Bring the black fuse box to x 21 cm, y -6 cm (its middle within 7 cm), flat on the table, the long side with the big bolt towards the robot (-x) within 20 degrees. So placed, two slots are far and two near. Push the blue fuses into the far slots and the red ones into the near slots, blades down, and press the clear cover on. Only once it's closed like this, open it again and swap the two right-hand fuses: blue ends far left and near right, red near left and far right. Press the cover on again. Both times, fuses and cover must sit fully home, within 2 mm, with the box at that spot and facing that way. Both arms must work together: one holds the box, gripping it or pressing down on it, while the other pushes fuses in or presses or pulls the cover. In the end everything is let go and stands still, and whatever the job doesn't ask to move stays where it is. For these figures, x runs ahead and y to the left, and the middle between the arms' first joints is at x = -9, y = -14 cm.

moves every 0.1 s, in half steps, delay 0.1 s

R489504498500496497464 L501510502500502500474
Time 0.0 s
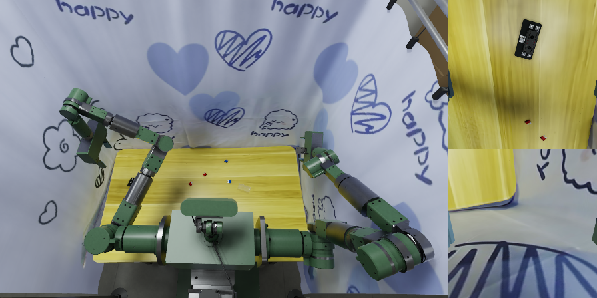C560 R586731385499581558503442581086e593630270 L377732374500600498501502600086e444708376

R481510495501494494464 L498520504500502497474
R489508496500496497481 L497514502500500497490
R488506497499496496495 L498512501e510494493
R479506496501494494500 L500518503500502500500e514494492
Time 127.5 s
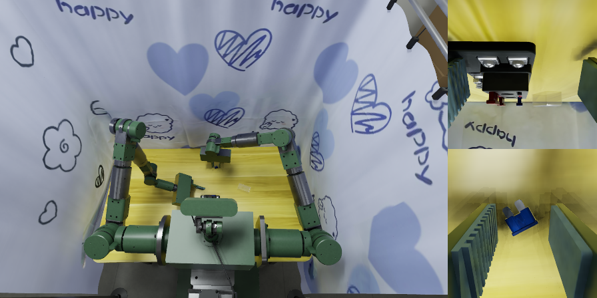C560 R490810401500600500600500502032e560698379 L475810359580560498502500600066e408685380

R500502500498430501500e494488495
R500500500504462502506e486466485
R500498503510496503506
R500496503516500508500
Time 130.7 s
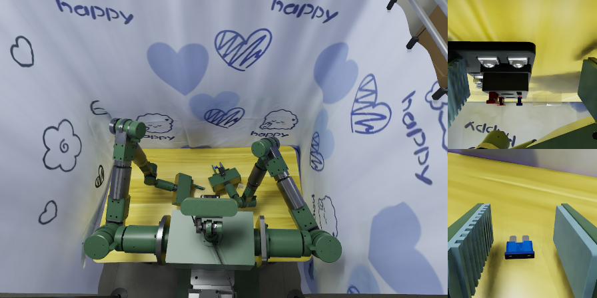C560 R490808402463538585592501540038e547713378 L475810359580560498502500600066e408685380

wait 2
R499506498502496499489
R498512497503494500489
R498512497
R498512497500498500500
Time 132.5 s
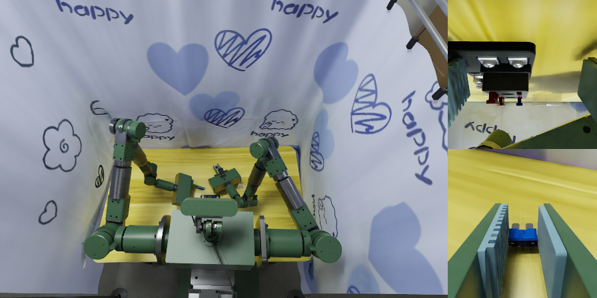C560 R489809401460539583590501544018e546710377 L475810359580560498502500600066e408685380

R501470502495500496490
R501472502496500498490
R500474503496500498490e533478507
R501472502495500496490e539476508
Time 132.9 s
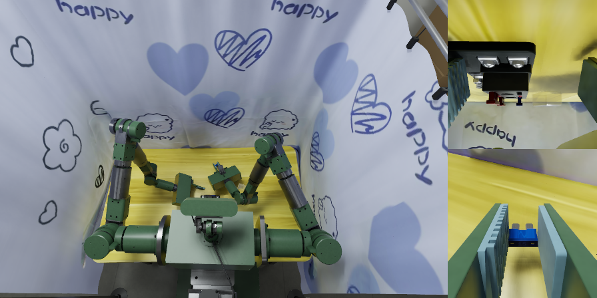C560 R489803401461544581590500543018e550703377 L475810359580560498502500600066e408685380

R501474502493500498490
R501484502478522537490
R501494502464544575490
R501502502459548582490
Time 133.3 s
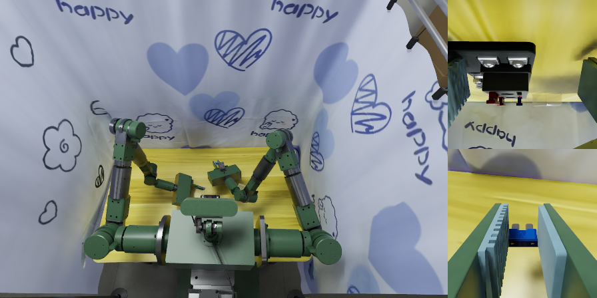C560 R489798401461547579592523531018e560703380 L475810359580560498502500600066e408685380

R503502500459548582490e550560520
R503502500459550582490e534548512
R500500500461548580490
R501502502460548583490
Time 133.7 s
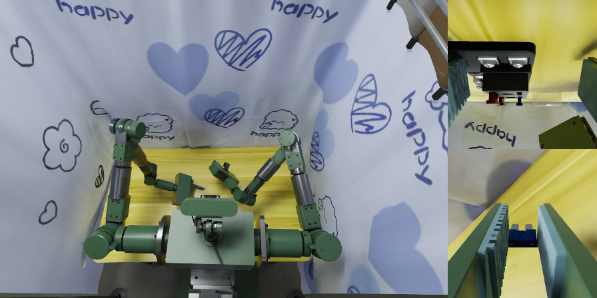C560 R489798401461547579560578483018e572717385 L475810359580560498502500600066e408685380

R501502502459548582490e497496500
R500500493475526539490e481460495
R497498487488504501490
R495496481484498492490
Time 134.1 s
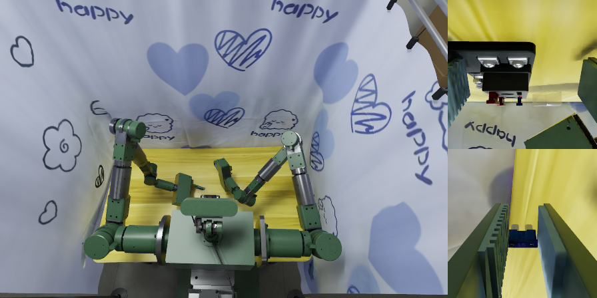C560 R490798400463551577515586450018e573716385 L475810359580560498502500600066e408685380

R495496474478498491490e478416484
R495496476481500492490e466404478
R495494476483498491490
R495496474480498490490
